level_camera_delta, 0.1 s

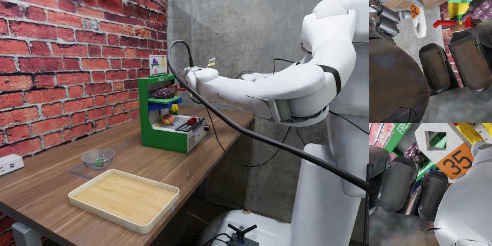R 52 189 1141, -92 3 40, 40 0 92, 45, tips -23 -129 249, -21 -186 251, -3 -137 150, 18 -140 143, 34 -152 127. L 59 127 1005, 19 70 69, -64 -44 62, 76, tips -55 123 240, -57 212 239, -19 146 142, 0 150 131, 19 159 122. Camera 418, 0 28 96, 100 0 0

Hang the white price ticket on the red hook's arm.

R492500504500500500455t500500500r500500500l500500500 L500500500500500500502t500500500i500500500r500500500
